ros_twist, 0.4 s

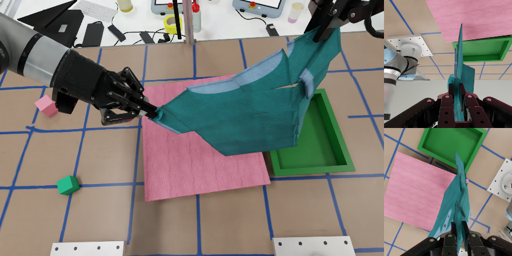R 391 -175 613, -6 3 -100, -87 -49 4, 12. L 391 80 422, -18 -76 -63, 98 -17 -7, 11. Camera 177 -21 805, 41 4 -91, -3 -100 -5

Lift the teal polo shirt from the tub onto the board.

right_twist: {linear: {x: -0.135, y: 0.009, z: -0.053}, angular: {x: 0.13, y: 0.33, z: -0.44}}
right_gripper: {position: 0.000}
left_twist: {linear: {x: -0.164, y: 0.067, z: 0.121}, angular: {x: 0.61, y: 0.22, z: 0.15}}
left_gripper: {position: 0.000}
